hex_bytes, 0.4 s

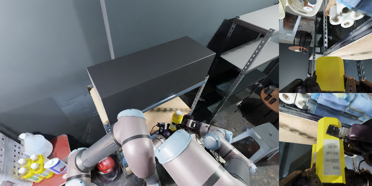R 229 831 489, -72 37 58, -63 0 -78, 56. L 234 908 486, 64 31 70, -74 0 67, 54. Camera 989, -1 75 66, 100 2 0

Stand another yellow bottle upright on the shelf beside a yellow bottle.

807807804800800800D278067FB7BC8177F57FF009
